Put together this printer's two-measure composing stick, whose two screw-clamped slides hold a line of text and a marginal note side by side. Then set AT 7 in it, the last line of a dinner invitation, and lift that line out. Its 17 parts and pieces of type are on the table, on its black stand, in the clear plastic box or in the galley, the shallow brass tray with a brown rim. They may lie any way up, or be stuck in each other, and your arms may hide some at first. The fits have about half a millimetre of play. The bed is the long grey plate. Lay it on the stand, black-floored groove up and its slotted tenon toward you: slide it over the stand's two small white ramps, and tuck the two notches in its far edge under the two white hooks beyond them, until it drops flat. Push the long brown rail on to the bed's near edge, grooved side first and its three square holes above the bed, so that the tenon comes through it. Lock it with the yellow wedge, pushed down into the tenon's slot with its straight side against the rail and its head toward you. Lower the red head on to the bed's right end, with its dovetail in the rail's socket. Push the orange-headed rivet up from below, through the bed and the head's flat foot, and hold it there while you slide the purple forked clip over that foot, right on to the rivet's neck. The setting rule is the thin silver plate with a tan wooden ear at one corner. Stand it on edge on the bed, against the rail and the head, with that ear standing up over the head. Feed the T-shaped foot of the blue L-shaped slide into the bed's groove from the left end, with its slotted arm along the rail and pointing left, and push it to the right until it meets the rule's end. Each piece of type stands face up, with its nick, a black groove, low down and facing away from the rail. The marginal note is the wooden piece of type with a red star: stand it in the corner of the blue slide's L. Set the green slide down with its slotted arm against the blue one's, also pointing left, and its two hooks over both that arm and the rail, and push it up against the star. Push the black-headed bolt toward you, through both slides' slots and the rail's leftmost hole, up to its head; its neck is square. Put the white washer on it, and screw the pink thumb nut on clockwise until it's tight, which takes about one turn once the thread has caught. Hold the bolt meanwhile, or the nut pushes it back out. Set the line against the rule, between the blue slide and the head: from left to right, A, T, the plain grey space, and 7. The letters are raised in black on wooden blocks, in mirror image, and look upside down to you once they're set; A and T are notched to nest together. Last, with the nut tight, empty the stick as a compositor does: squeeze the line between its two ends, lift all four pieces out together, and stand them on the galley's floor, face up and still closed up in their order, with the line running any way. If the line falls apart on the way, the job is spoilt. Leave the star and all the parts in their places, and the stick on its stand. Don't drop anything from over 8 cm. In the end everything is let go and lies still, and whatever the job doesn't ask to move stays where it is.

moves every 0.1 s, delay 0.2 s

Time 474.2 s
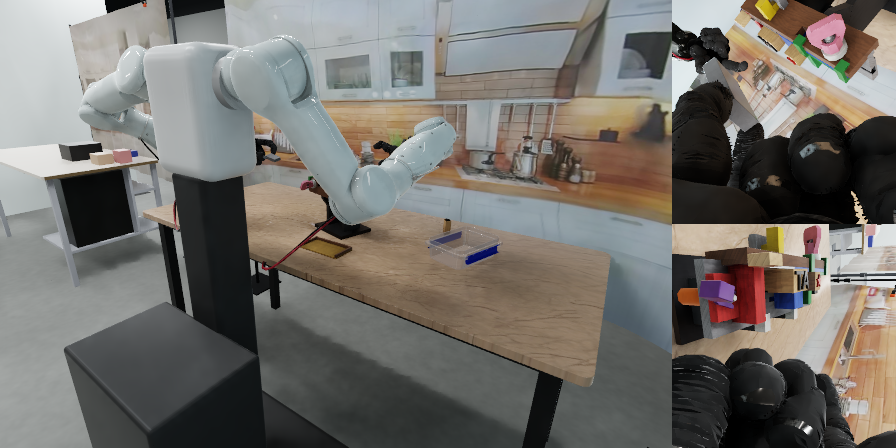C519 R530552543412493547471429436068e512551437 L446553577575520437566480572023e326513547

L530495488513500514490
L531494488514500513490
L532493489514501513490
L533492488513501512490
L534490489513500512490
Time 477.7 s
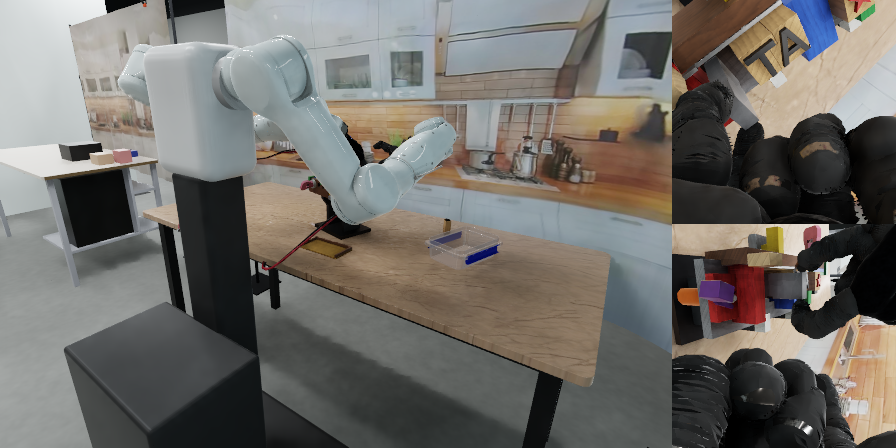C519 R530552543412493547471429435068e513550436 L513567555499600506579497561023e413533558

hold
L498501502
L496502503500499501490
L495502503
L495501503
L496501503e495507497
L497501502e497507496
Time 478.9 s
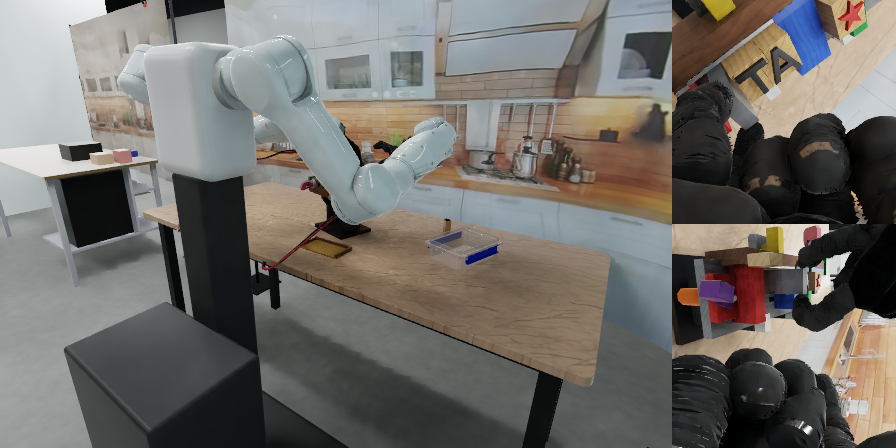C519 R530552543412493547471429435068e513550436 L511568557498600506578498562023e411535558

hold
L500501500
L500501500
L499502500499500499490
L499502501
L499504500
L500506500
L500507500
L499507500e498508494
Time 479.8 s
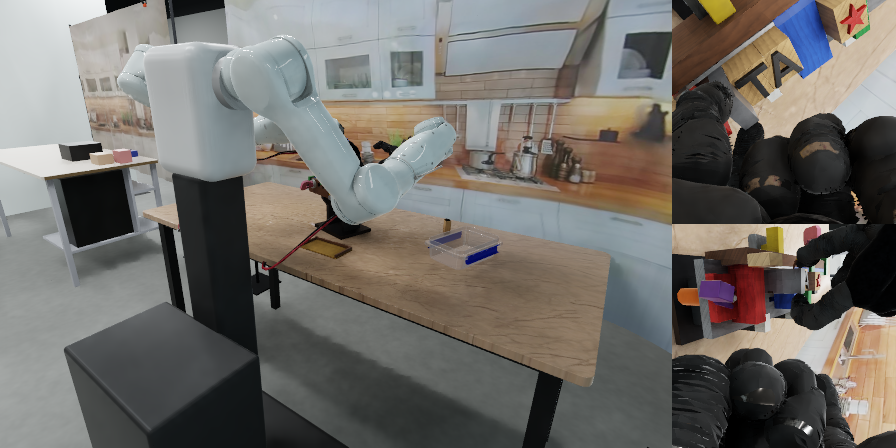C519 R530552543412493547471429435068e513550436 L510569557499600505578497562023e410537557

L499506500e498508494
L499505499
L500504500
L500503501
L500502501
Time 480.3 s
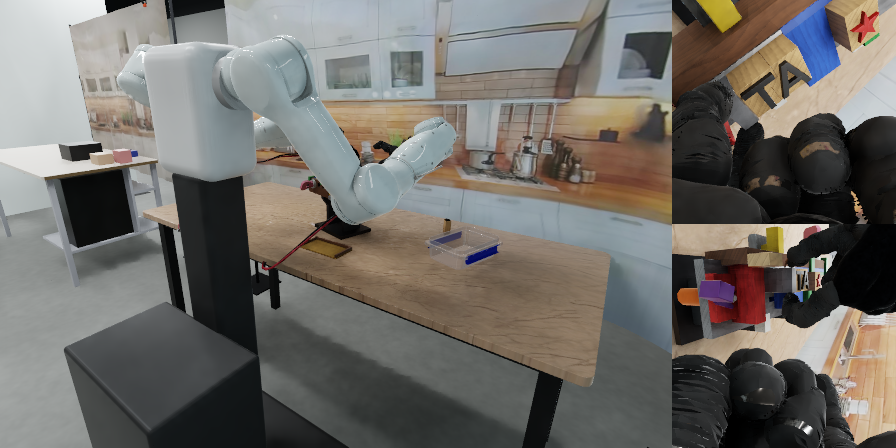C519 R530552543412493547471429435068e513550436 L510572557499600505578497562023e410538556

hold
hold
hold
L499501501
L499502501
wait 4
L498500502501500500518
L497500504500500500518
L497500504500499501514
hold
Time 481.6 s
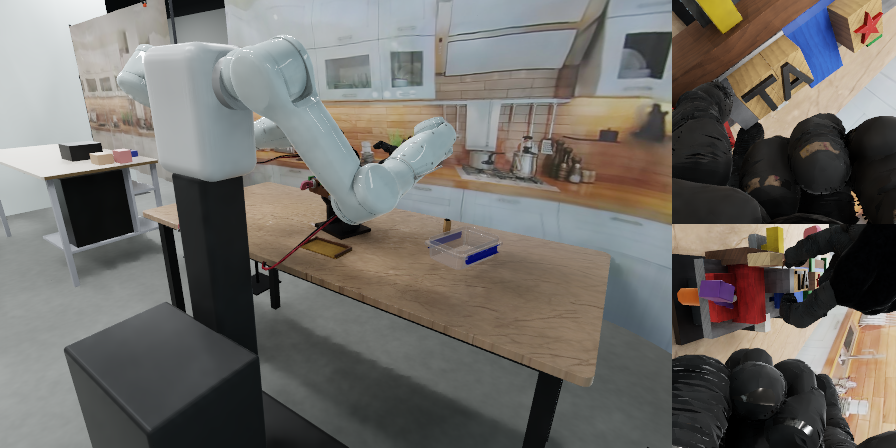C519 R530552543412493547471429435068e513550436 L509573558499600506578497562032e409539556

L502495498
L502491498
L502483497
L503476496
L504465497
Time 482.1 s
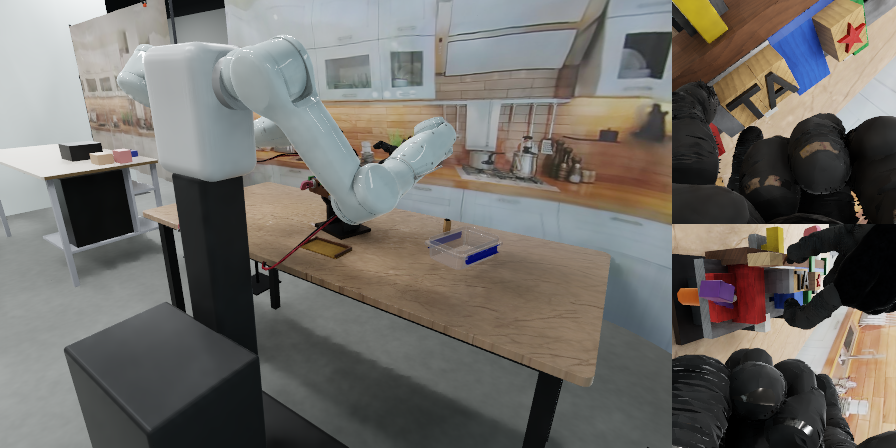C519 R530552543412493547471429435068e513550436 L509570559497600506577499563034e410537557

L504458497
L504471497
L504488497
L501498497
L501499497
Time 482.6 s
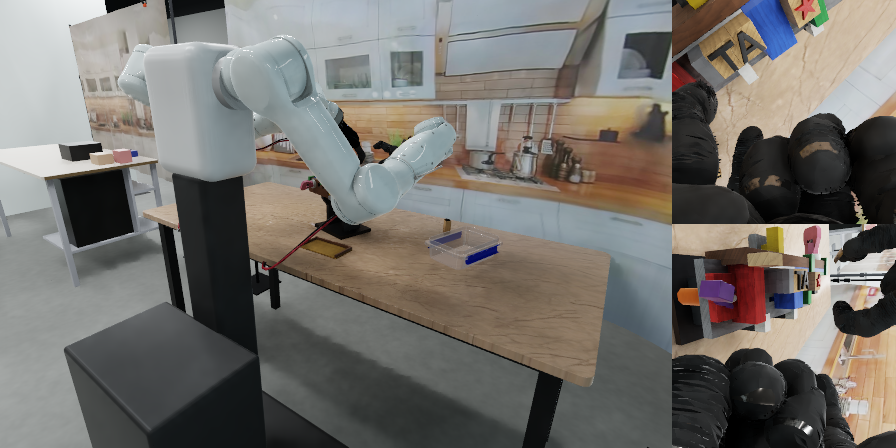C519 R530552543412493547471429435068e513550436 L509558558498600506578498563034e413533559

L501499497
L501499497
L501499498
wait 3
R508507503499496493500
R517515506498493485500
R520514508498492483500
R518512508498492483500
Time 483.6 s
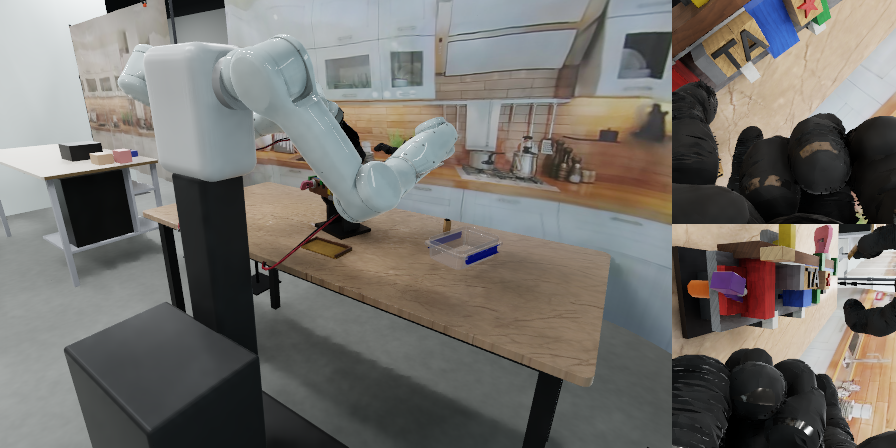C519 R533556544409503542467432435068e515548438 L510557558498600505578498563034e413533559

R516511507498492483500
R515511507499492483500
R514510506499492483500
R514510506498492483500
R514509506498492483500
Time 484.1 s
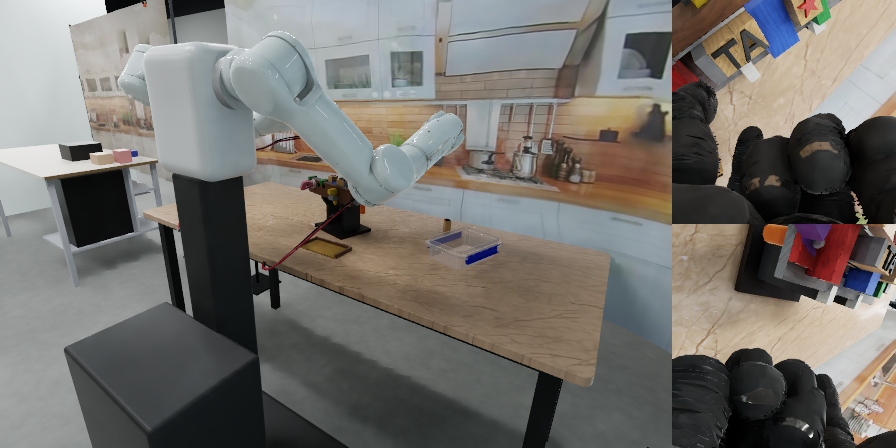C519 R542564547411536526456443430068e522541445 L510557558498600505578498563034e413533559

R514509506499492483500
R513509506499492483500
R512509506498492483500
R512508506498492483493
R511508506499492483493
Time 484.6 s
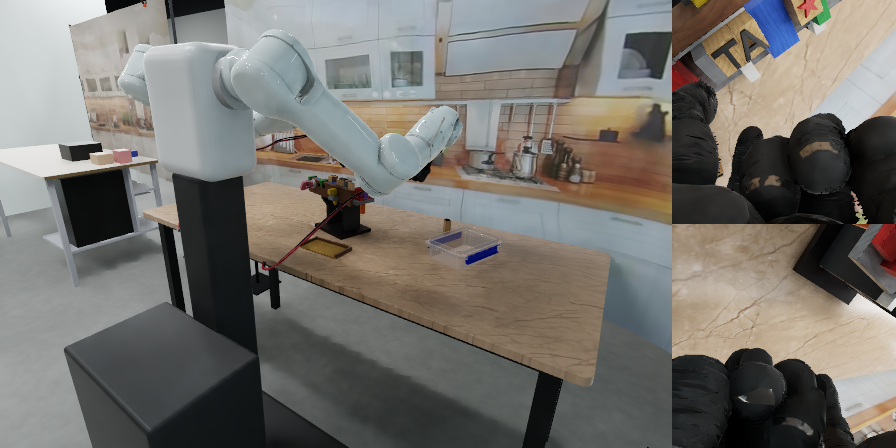C519 R549570550424564512451456425067e525537450 L510557558498600505578498563034e413533559

R511509506499492483494
R510509505498492483500
R511508505498492483500
R510508505499491483500
R510508505499491483493
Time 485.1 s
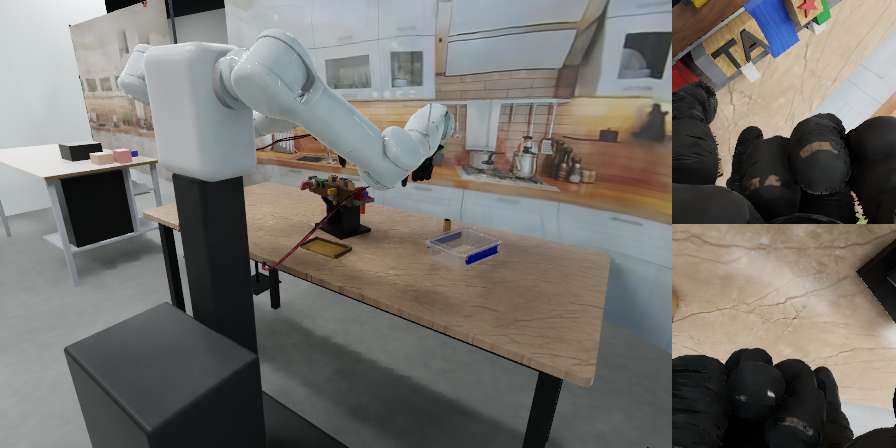C519 R555575552445583501450468420060e527535452 L510557558498600505578498563034e413533559

R510509505498492483493
R510508506499492483495
R509508506499491483500
R510509505498491483500
R510509505498492483500
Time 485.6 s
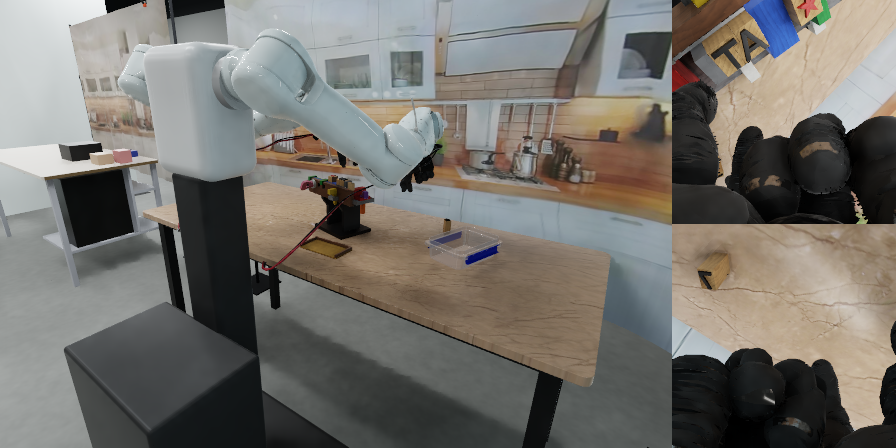C519 R562581555478597492456483412049e527534453 L510557558498600505578498563034e413533559

R510509505498492483489
R510510505498491483489
R510510505499491483500
R511510504498492483500
R511511504498492483500
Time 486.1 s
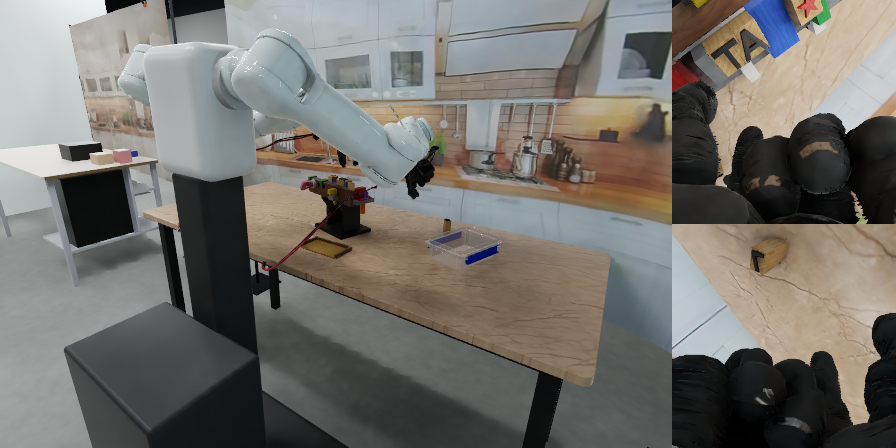C519 R567585557508599489465492407037e527534453 L510557558498600505578498563034e413533559

R511511505498492483500
R513512504498493483500
R513512505499492483500
R512513506498492484500
R513514506498492484500
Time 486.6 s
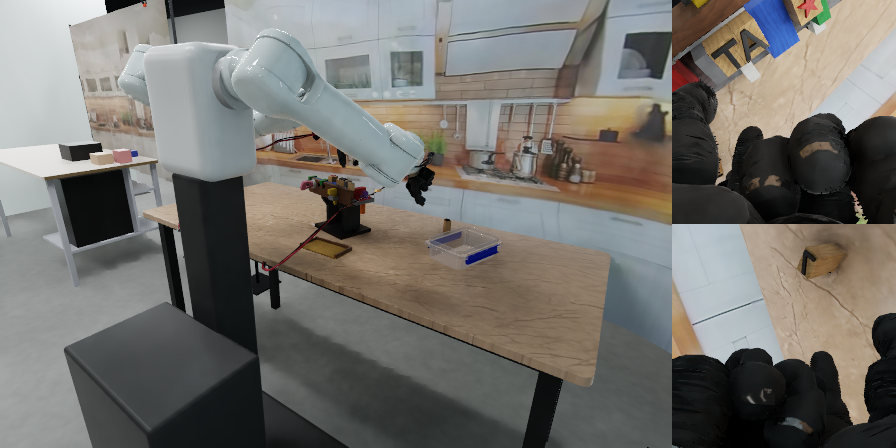C519 R575591559544589490479499402037e527534454 L510557558498600505578498563034e413533559

R513513507499492484500
R512513506498494486500
R508510505498495490500
R506506505499496493500
R507505504500497494500
